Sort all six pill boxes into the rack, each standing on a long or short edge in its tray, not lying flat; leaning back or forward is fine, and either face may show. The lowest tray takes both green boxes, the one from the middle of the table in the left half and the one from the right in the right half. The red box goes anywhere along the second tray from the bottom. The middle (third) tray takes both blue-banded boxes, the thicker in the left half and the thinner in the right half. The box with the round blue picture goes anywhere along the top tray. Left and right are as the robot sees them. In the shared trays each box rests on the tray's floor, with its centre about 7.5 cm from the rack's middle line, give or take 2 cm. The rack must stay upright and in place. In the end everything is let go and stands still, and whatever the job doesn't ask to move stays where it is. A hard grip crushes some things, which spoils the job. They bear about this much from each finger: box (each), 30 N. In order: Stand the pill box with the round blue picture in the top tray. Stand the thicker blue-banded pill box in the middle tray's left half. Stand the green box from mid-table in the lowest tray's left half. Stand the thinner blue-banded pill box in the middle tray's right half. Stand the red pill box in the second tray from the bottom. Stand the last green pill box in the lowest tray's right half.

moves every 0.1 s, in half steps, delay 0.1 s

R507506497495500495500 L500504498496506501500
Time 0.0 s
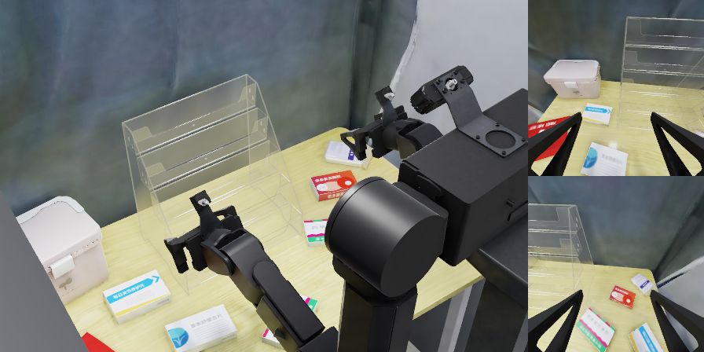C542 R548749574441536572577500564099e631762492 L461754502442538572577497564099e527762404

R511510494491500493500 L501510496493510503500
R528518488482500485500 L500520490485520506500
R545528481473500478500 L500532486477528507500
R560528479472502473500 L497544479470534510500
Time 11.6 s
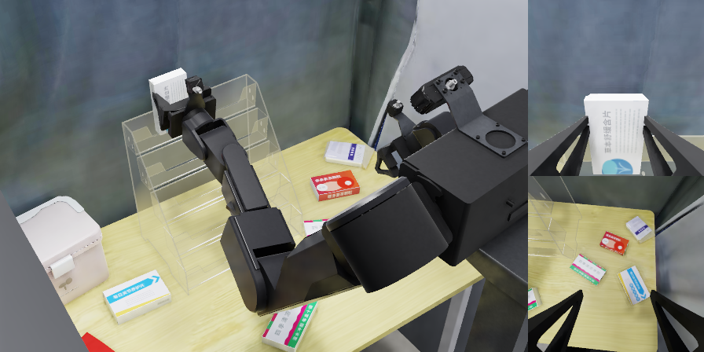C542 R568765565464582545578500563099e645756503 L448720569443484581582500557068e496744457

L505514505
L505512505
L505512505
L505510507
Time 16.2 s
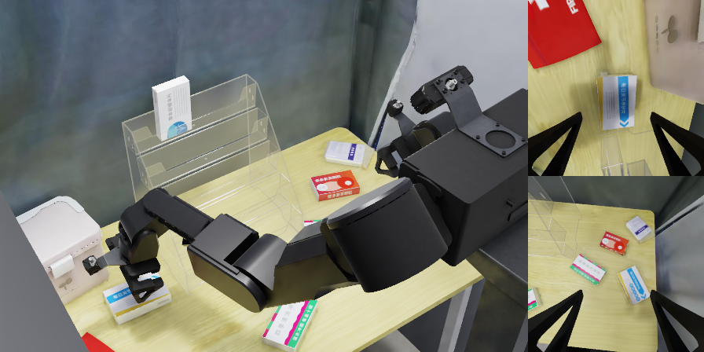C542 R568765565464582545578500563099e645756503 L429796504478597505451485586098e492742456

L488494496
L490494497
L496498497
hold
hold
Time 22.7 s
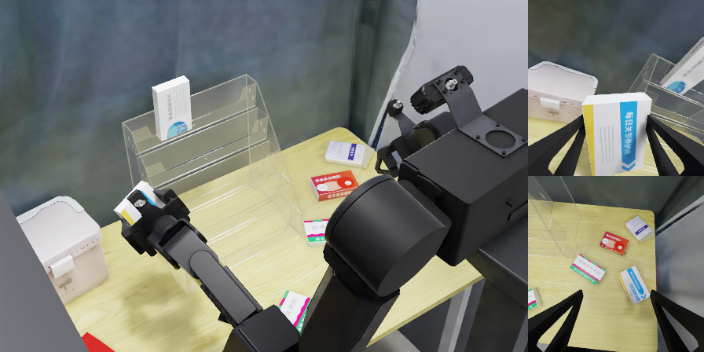C542 R568765565464582545578500563099e645756503 L438751517443518580572465560078e506758414

L566456557507514533500
L571456562507514531500
L569454563507514531500
L567450563509514532500
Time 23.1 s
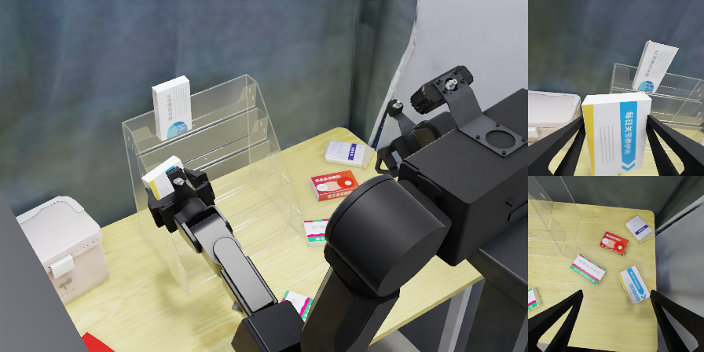C542 R568765565464582545578500563099e645756503 L453743529448499585585486551078e507758418

L551456562510512528500e498498542
L535466562509510524500
L506498555502506512500
L486520550499504506500
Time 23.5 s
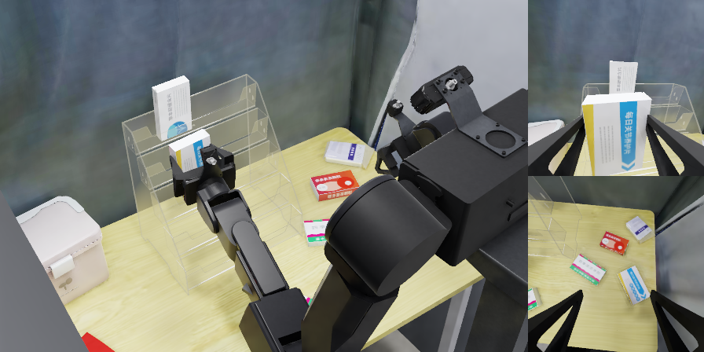C542 R568765565464582545578500563099e645756503 L461735539455485588589497545078e507758424

L472532540
L474540537
L478544527
L483544520
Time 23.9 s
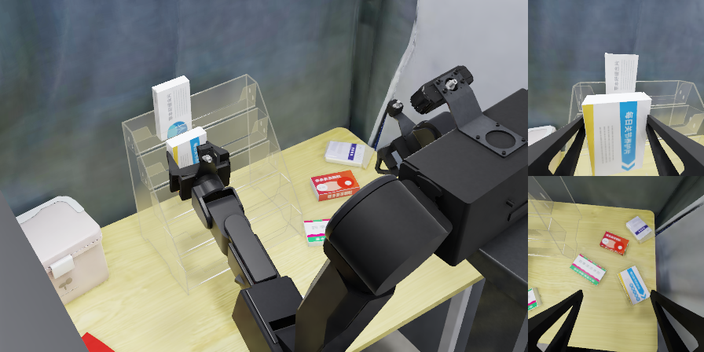C542 R568765565464582545578500563099e645756503 L458741546456484589590499544078e504757430

L486542512
L489542508
L491540505
L494540501
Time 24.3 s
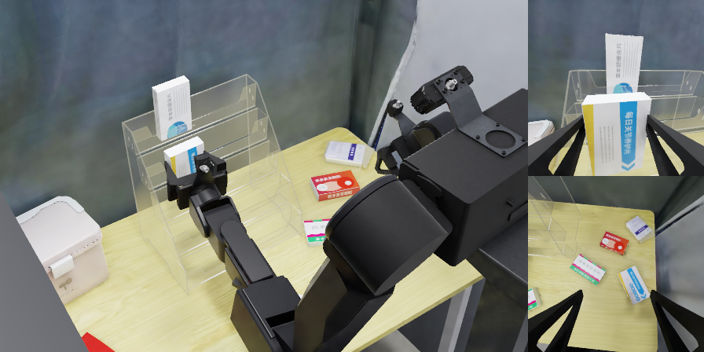C542 R568765565464582545578500563099e645756503 L456749547456484588590499544078e503756431

L494536501
L494538499
L496532499
L496524499
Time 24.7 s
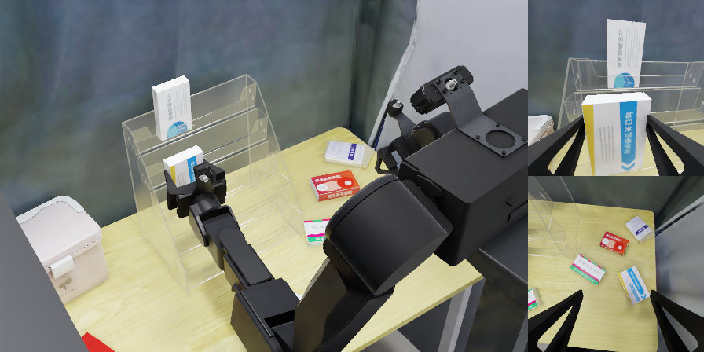C542 R568765565464582545578500563099e645756503 L456754546456484588590499544078e503756431

L498514502
L498510502
L498508502
L498506502
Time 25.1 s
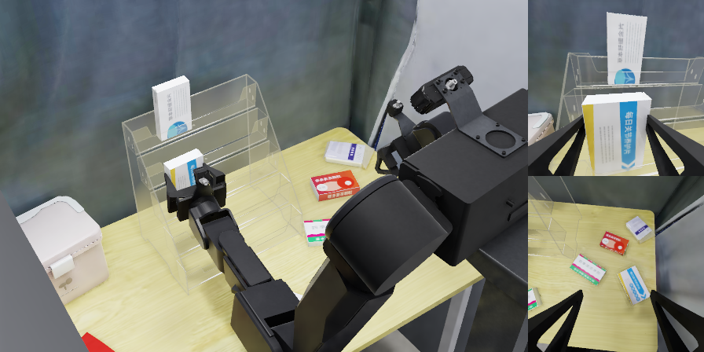C542 R568765565464582545578500563099e645756503 L456755546456484588590499544078e503756431

L498506502
L498504500
hold
hold
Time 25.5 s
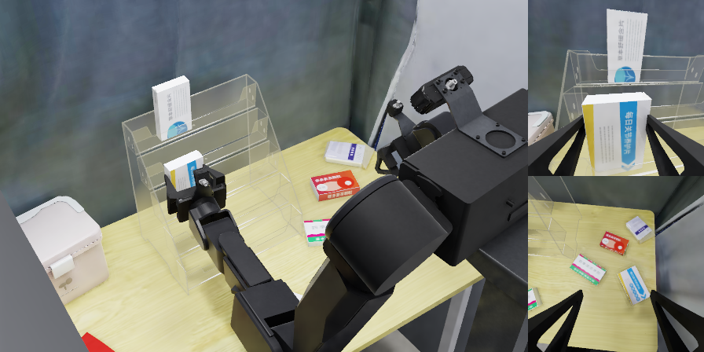C542 R568765565464582545578500563099e645756503 L456756546456485589590499544078e503756431

hold
L498500500500500500519
L498500500500500500519
L498498500500500500513
hold
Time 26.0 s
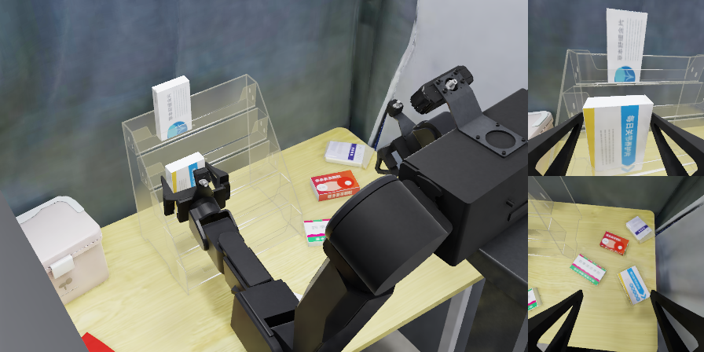C542 R568765565464582545578500563099e645756503 L456756546456485589590499544095e503756431

hold
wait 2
L503496492
L509494483
L526490463498500502500
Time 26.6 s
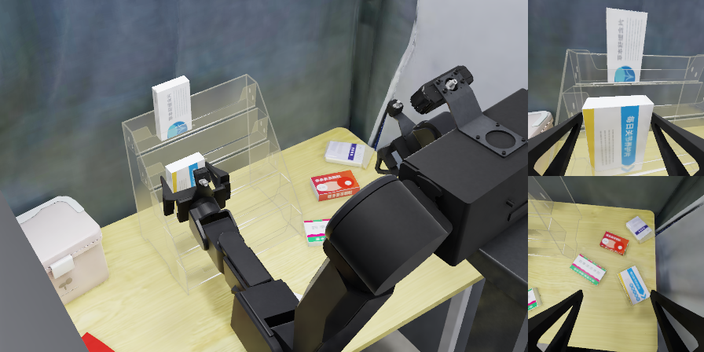C542 R568765565464582545578500563099e645756503 L456755546457485589590499544096e504757429

L539492445
L549506429488506500500
L554514427478510501500
L557520432469518503500
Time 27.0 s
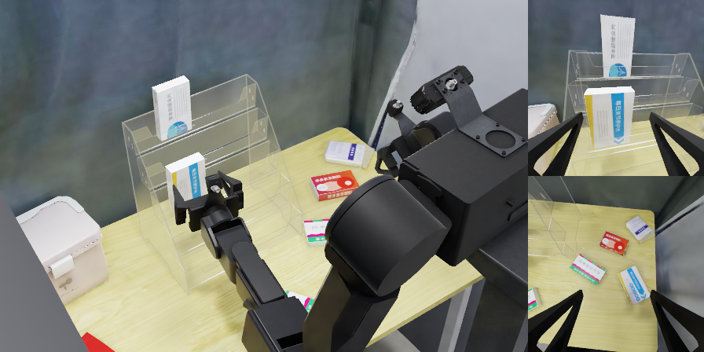C542 R568765565464582545578500563099e645756503 L464757537459493591591501542096e507759420

L564532441459524502500
L561540443455524501500
L563540443455524501500
L567544444453526501500
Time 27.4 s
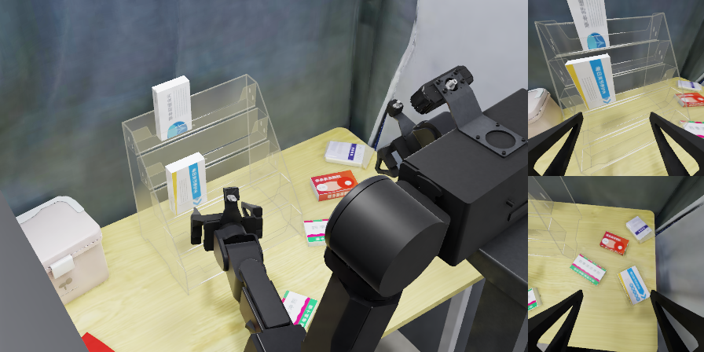C542 R568765565464582545578500563099e645756503 L478767525476527593597512522096e505757405

L565544443453526501500
L563544445454526499500
L565548445454526499500
L565548445454526499500
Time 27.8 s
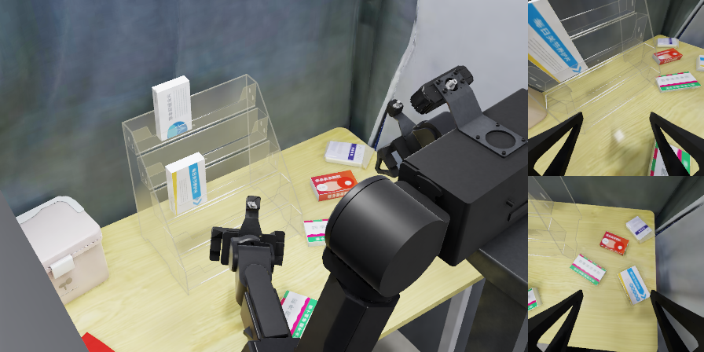C542 R568765565464582545578500563099e645756503 L489777516491556582599514501096e500754399

L565548445454526497500
L561546447454526499500
L559548448453526501500
L549538459462524500500
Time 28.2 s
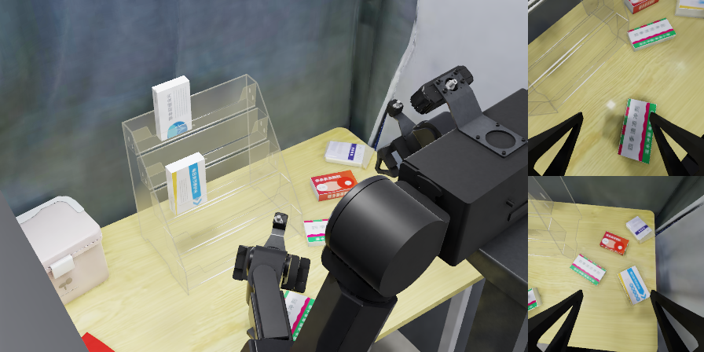C542 R568765565464582545578500563099e645756503 L505791503507585552597507476096e497752399

L542538462464520498500
L527532472472512500500
L519522485482508499500
L511508496492504499500
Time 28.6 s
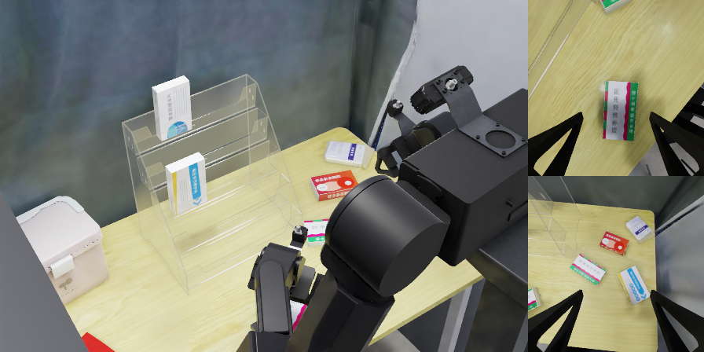C542 R568765565464582545578500563099e645756503 L511797496512594532593501465096e495752402

L508502503
L505500505
L506500503
L505498505
L505498505
L504500503
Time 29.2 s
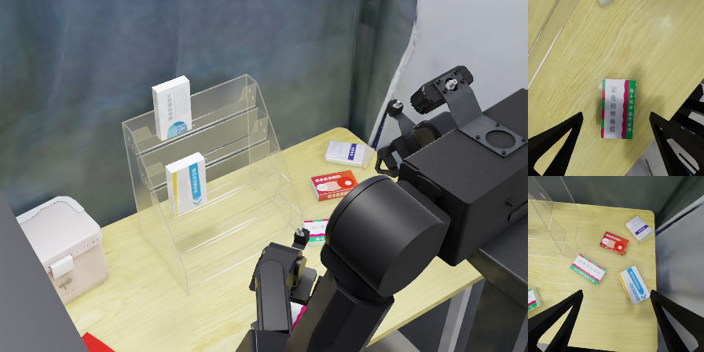C542 R568765565464582545578500563099e645756503 L512797496512594532593500464096e495752403

L502500500
hold
L503510505
L507520507500502500500
L510538514500504500500
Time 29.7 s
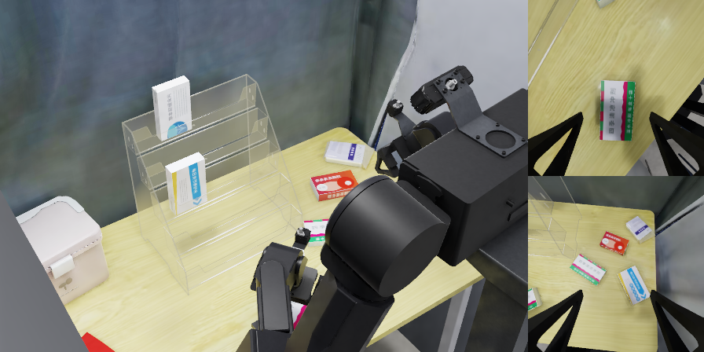C542 R568765565464582545578500563099e645756503 L513799497513594532593499463096e496752404

L509552518500504502500
L508556515
L506550511498502500500
L503542509
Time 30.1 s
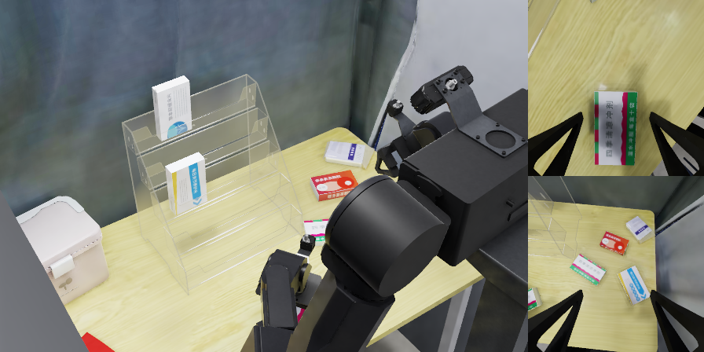C542 R568765565464582545578500563099e645756503 L516808501514593533592500461096e497754408

L499536508
L501526506
L499518504
L498508502500500502495
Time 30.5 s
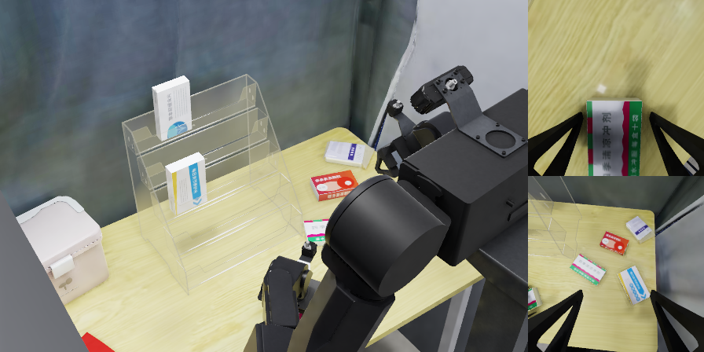C542 R568765565464582545578500563099e645756503 L516813502514594532592499461096e498754410

L496502501500500502495
L498500502500500500492
L498500502500500500492
L498500502500500502492
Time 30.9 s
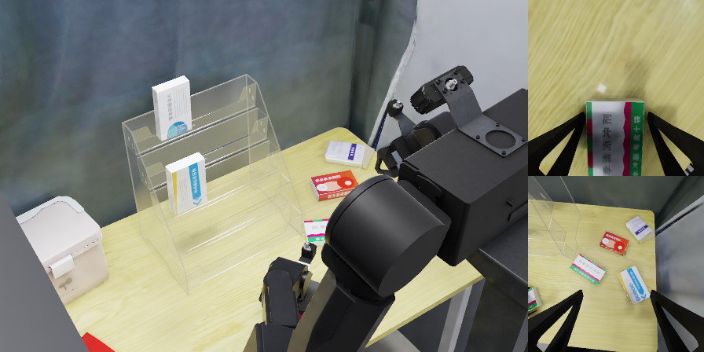C542 R568765565464582545578500563099e645756503 L516814502514594532592500461087e498754411

L498500502502500500492
L500498502502500500492
L498500498500500502492
L498500500500500502492
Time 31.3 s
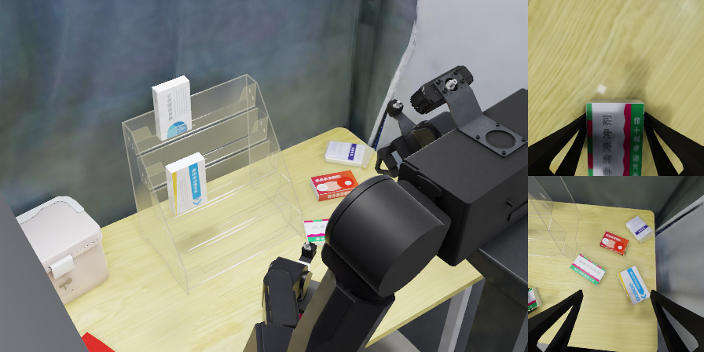C542 R568765565464582545578500563099e645756503 L516814502514594532592500461074e498754411

L500500500500500500492
L500498500500500500492
L500498500500500500495
L500500500500500500495
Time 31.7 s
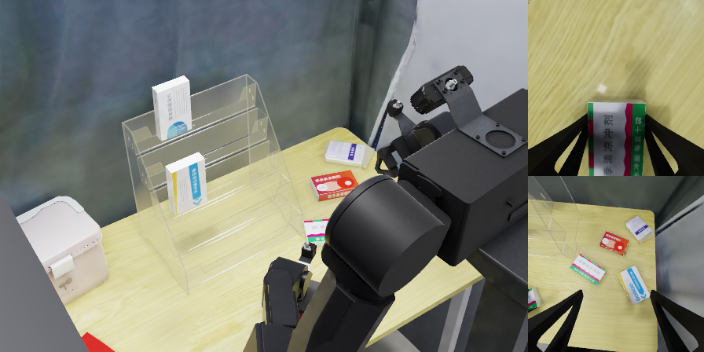C542 R568765565464582545578500563099e645756503 L516814502514594532592500461070e498754411

L498494498500500500506
L498486498
L497464493506496501500
L495444491512494500500
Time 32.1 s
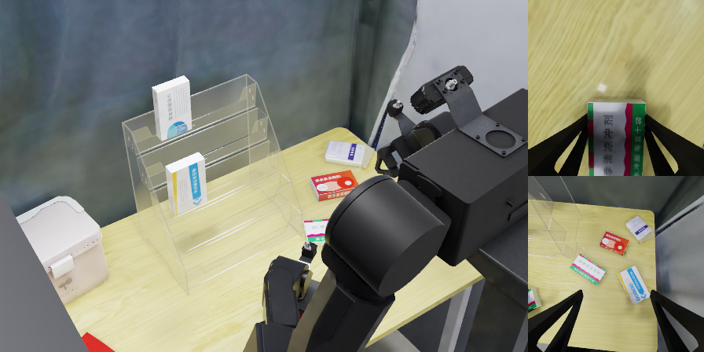C542 R568765565464582545578500563099e645756503 L516812502513594532592500461070e498754410

L492430485518492501500
L486434474518488503500
L491446476514490502500
L494460485512494502500
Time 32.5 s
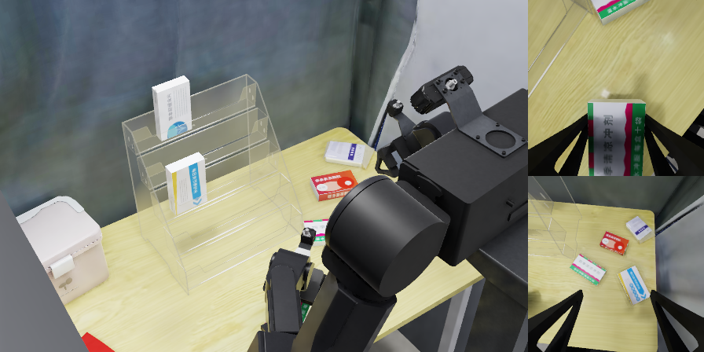C542 R568765565464582545578500563099e645756503 L515800502511590543594505467070e499754404

L494480489506498501500
L492496487
L490502486
L492502487
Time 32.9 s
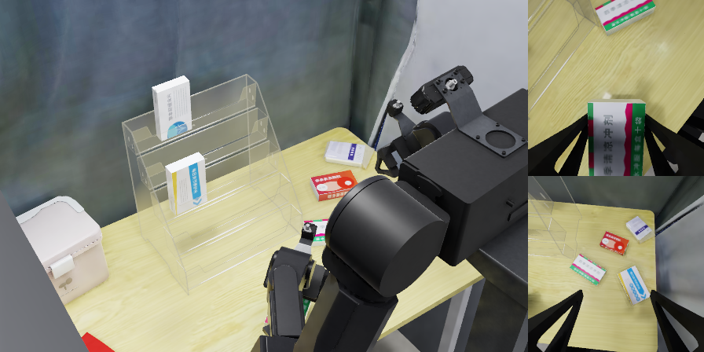C542 R568765565464582545578500563099e645756503 L515796502510588547595506469070e499753401

L492502489
L492502489
L495502491
L499502494
hold
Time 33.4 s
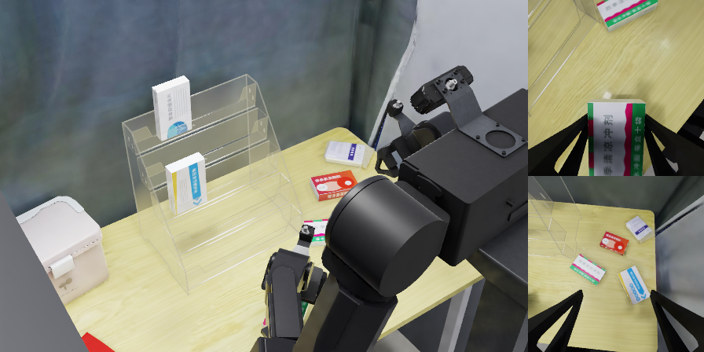C542 R568765565464582545578500563099e645756503 L514796500509588546595507469070e499753400

hold
hold
L493494503506496501500
L489490506510494502500
L474482512520488503500
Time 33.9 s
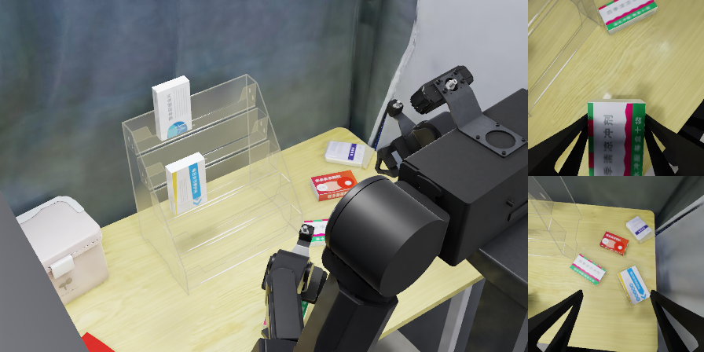C542 R568765565464582545578500563099e645756503 L514795501509586550595507471070e500753398

L462474521532480505500
L454466523538476506500
L456464526542474504500
L451460529544472505500
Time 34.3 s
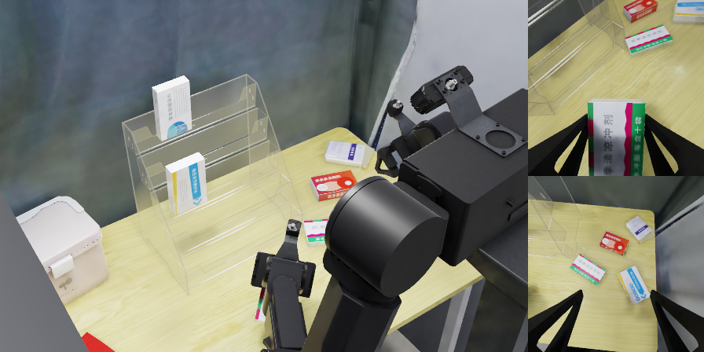C542 R568765565464582545578500563099e645756503 L504788506495568573598517491070e503753394

L453460529544472503500
L460462534544474501500
L460468534544474501500
L455476531542472500500
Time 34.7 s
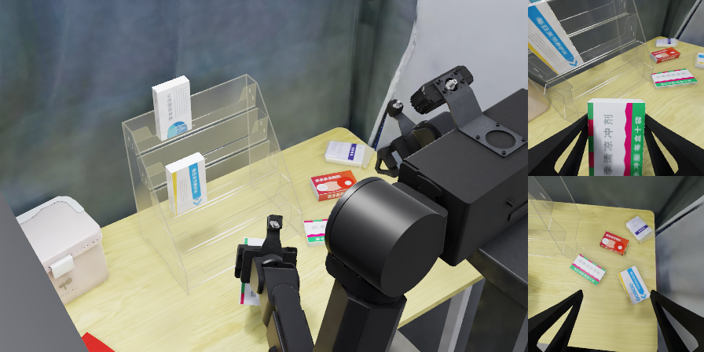C542 R568765565464582545578500563099e645756503 L494778512480542589597519513070e509755392

L457480532541472498500
L459478532540472500500
L456478534540472500500
L456478536540474500500
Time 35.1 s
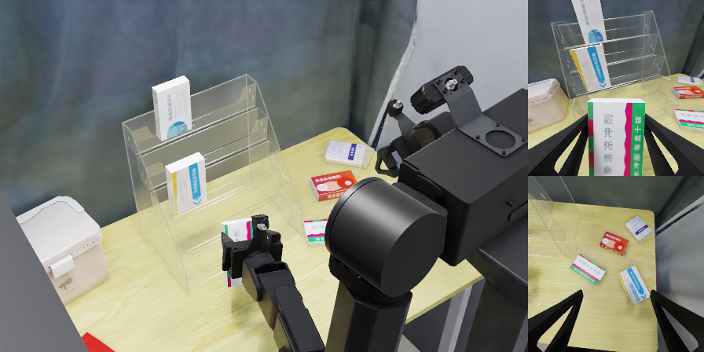C542 R568765565464582545578500563099e645756503 L484770516461510591592512538070e517759397

L453476541540474502500
L454484548532478501500
L462500551523484497500
L466518549512492498500
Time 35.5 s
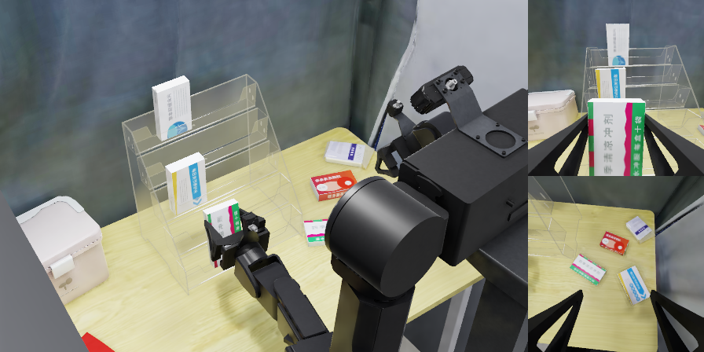C542 R568765565464582545578500563099e645756503 L474764523446483582583501555070e522762410

L470530548505496497500
L477538543
L486540540
L493542531
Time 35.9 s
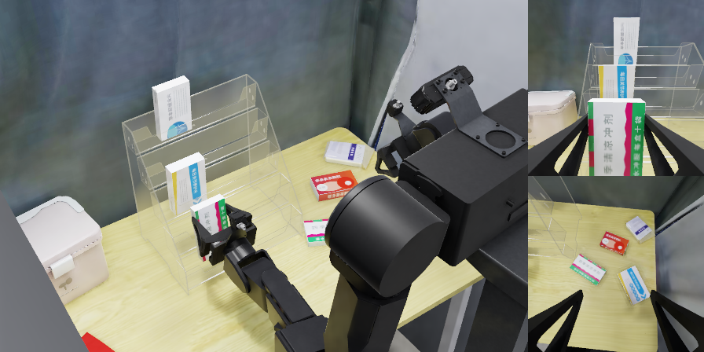C542 R568765565464582545578500563099e645756503 L468769529444481580582500557070e519762418

L494540523
L499542518
L502540516
L504540515
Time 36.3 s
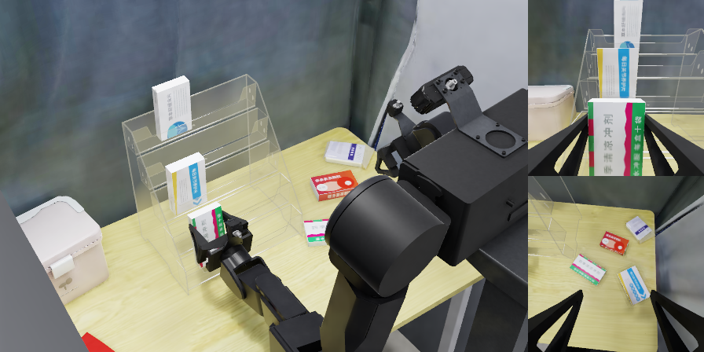C542 R568765565464582545578500563099e645756503 L466777530444481580582500557070e518762422

L504538513
L504536511
L506530513
L506520515
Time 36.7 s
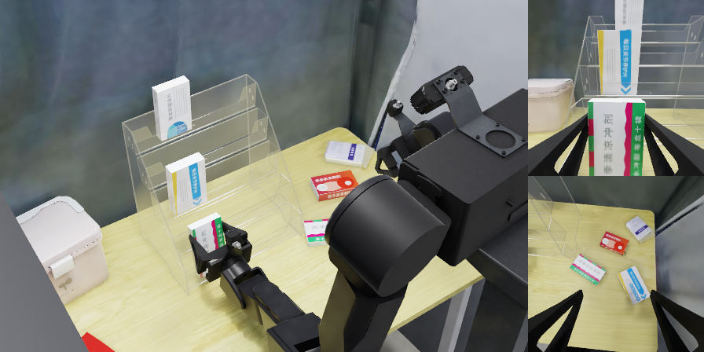C542 R568765565464582545578500563099e645756503 L466783529444482580582500557070e517761423

L505512517
L507504517
L508502515
L508502515
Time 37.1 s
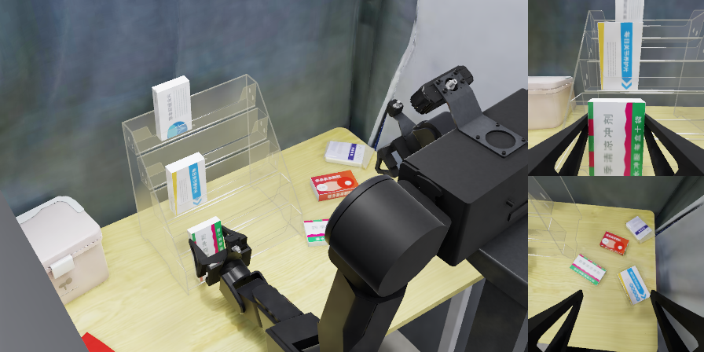C542 R568765565464582545578500563099e645756503 L466785529444482580582500557070e517761424

L508502515
L508502515
L508502515
L508502511
L505500507
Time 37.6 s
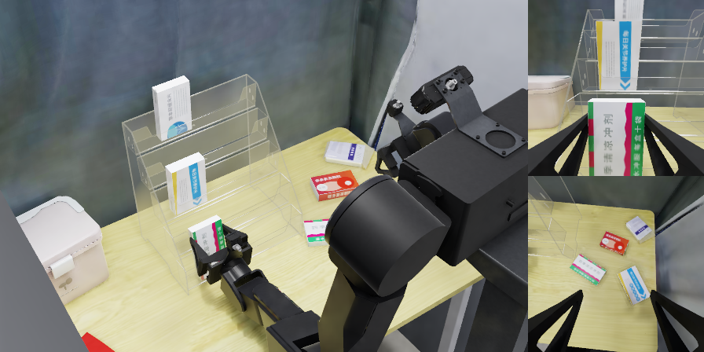C542 R568765565464582545578500563099e645756503 L466785530443482580582499557070e517761425

L501500504
hold
hold
hold
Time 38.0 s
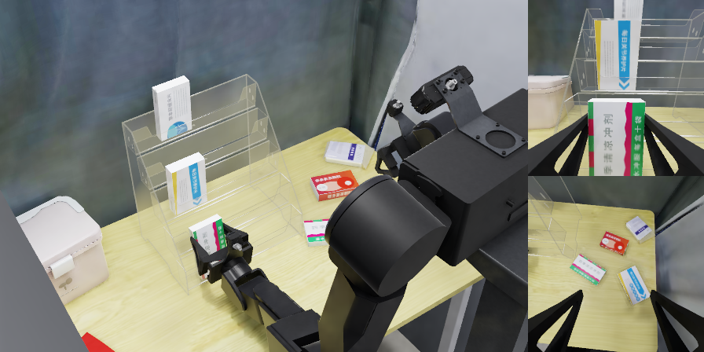C542 R568765565464582545578500563099e645756503 L467785531443482580582499557070e517761426

hold
L502500500500500500520
L500500500500500500520
L500500500500500500513
hold
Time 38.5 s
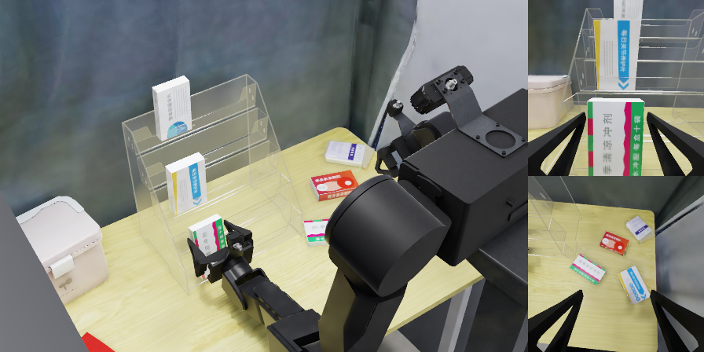C542 R568765565464582545578500563099e645756503 L467785531443482580582499557088e517761426

hold
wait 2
L505498493
L510496485
L519488467
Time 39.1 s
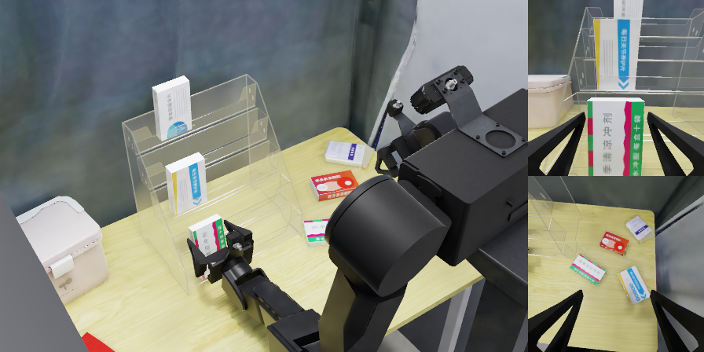C542 R568765565464582545578500563099e645756503 L467785531443482580582499557089e518761425

L530486448
L523484429496500499500
L504476420
L491470440499500504500
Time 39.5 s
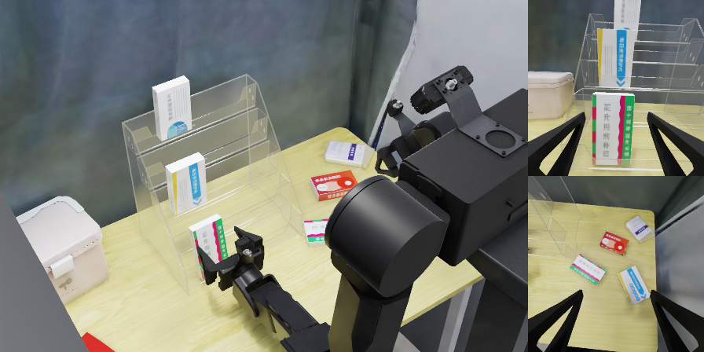C542 R568765565464582545578500563099e645756503 L472783523443485581582497557089e523763416

L478470444498498502500
L469468439494498499500
L465470428494498501500
L461470427494498501500
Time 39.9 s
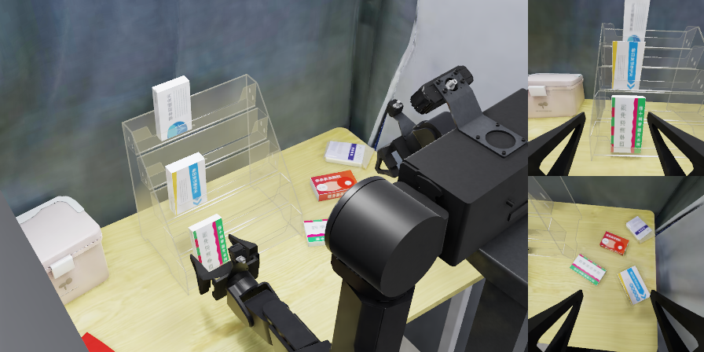C542 R568765565464582545578500563099e645756503 L469779513442489581582497558089e523762405

L462468433494498499500
L461464437494498499500
L471474453
L479476462497500504500
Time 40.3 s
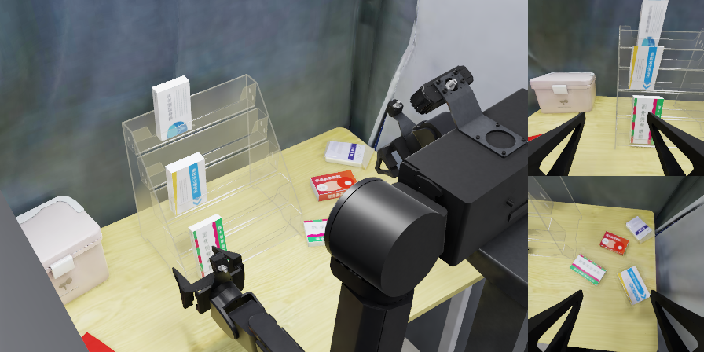C542 R568765565464582545578500563099e645756503 L461775501441495580580497559089e520759394

L481484465496500499500
L480484460
L481484465495500503500
L486488472
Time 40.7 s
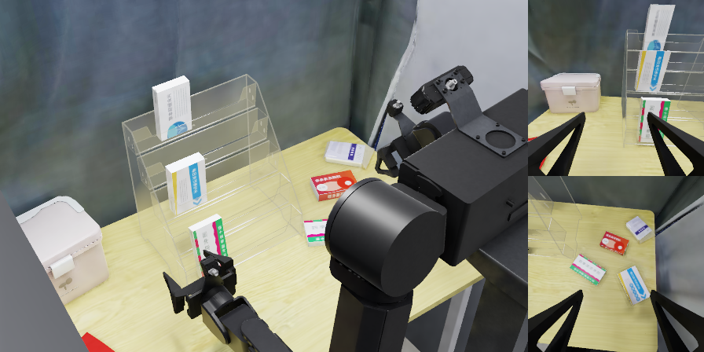C542 R568765565464582545578500563099e645756503 L458773497440497580580497560089e519757390

L490488476498500502500
L490490476
L491490476498500502500
L490492476
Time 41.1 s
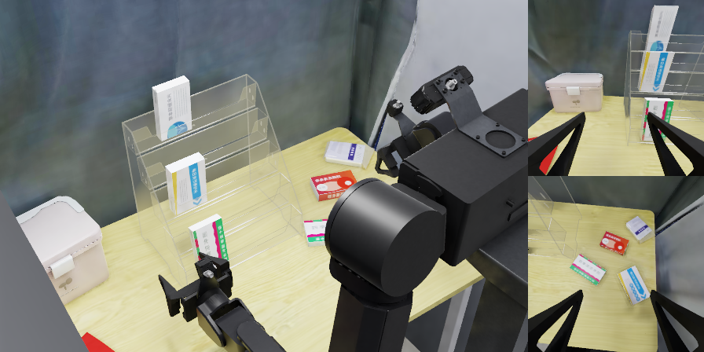C542 R568765565464582545578500563099e645756503 L456772494440498580580497560089e518756388

L490490476496500501500
L493492483
L498492488
L500494490
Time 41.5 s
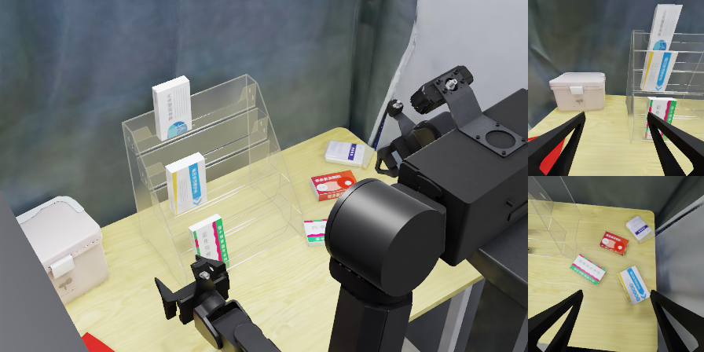C542 R568765565464582545578500563099e645756503 L455771493440500580580497560089e518755386

L500496490
L500496490
L498496490
L497496491
L497496495
